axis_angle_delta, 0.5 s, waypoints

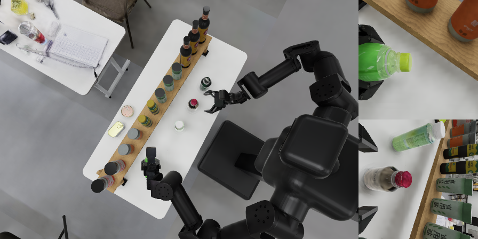R 395 -111 107, 74 45 -50, 52 -85 1, 91. L 489 337 96, 32 -13 -94, -81 -56 -20, 56. Camera 397 176 1124, 7 -12 -99, -86 -51 0

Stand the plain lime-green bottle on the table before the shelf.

right position: 0.0 0.0 0.0; gripper: 9.1
left position: -2.0 -6.8 1.6; rotation: -0.87 -0.50 -0.02 32.6; gripper: 4.0
